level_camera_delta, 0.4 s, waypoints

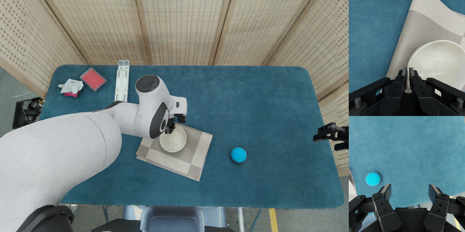R 487 594 146, -11 99 1, 92 11 -37, 64. L -15 771 269, 19 98 -4, -2 -3 -100, 5. Camera 864, -1 93 38, 100 1 0

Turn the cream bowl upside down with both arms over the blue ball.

R425509508505492530501 L488466483499500472495
